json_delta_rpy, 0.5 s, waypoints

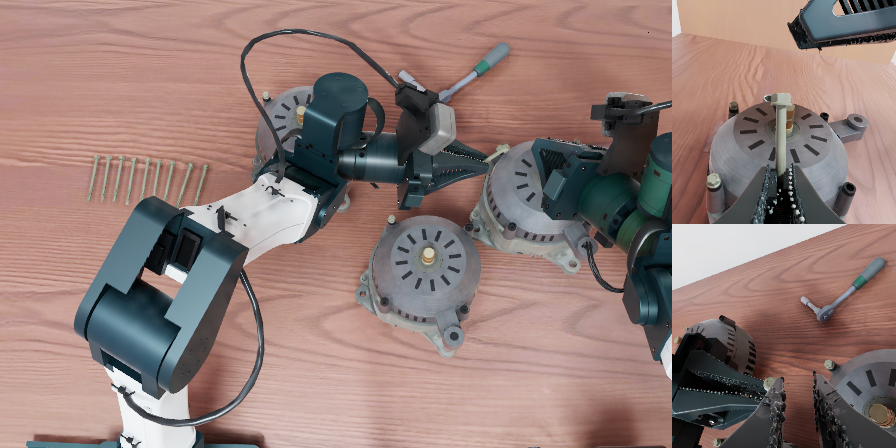R 343 -161 234, 77 46 -45, 20 -84 -51, 16. L 352 -94 177, 3 -98 -17, -99 -5 12, 3. Camera -3 1 921, 35 8 -93, 5 -100 -7

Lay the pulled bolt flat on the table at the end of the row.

{"right": {"position": {"x": -1.8, "y": -9.0, "z": 14.7}, "rotation": {"roll": -2.8, "pitch": -4.3, "yaw": 5.6}}, "left": {"position": {"x": -1.8, "y": 77.8, "z": 9.6}, "rotation": {"roll": 5.1, "pitch": 1.9, "yaw": 8.1}, "grip": 0.00}}
